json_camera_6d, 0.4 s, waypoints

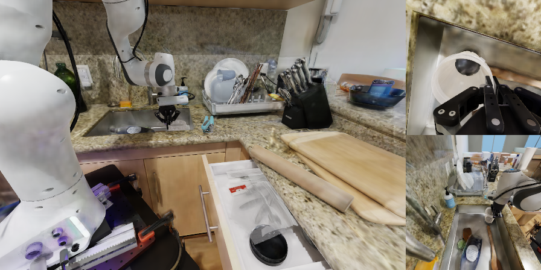R -181 -44 868, -4 89 46, -91 16 -39, 7. Camera 508, 0 -89 -46
{"arm": {"position": [-0.181, -0.044, 0.868], "rotation": [0.418, 0.431, -0.800, -0.908, 0.162, -0.387], "gripper": 0.007}}

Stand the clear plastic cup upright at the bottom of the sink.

{"arm": {"position": [-0.175, -0.042, 0.866], "rotation": [0.414, 0.422, -0.807, -0.910, 0.185, -0.370], "gripper": 0.000}}
